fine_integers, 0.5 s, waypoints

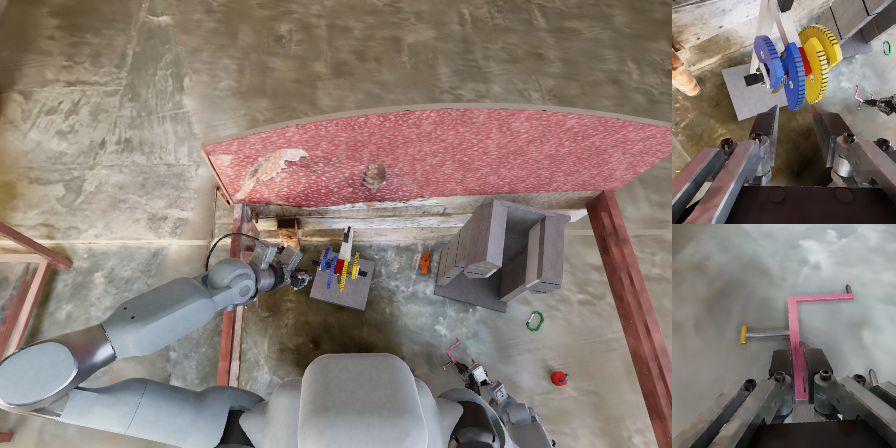R 161 -420 11, 60 37 -71, 53 -85 1, 8. L 369 98 497, 29 -50 -82, -55 -78 29, 29. Camera 53 30 1549, 40 -1 -91, -1 -100 0
16071,-42047,1050,-26203,-7585,-10852,818,36883,9827,49721,25509,-6900,5949,2872

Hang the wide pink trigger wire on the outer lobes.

15719,-41905,4025,-26249,-7778,-10888,0,36867,9829,49708,25509,-6894,5951,2898
